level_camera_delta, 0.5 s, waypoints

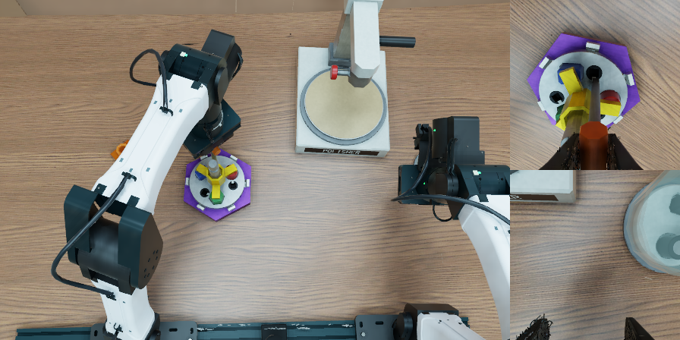R 304 779 246, 3 95 31, 100 -2 -3, 42. L -78 752 315, 0 100 -2, 78 1 63, 14. Camera 903, 1 94 33, 100 -1 0

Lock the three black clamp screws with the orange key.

R500500500500500500499 L496494504503498501486
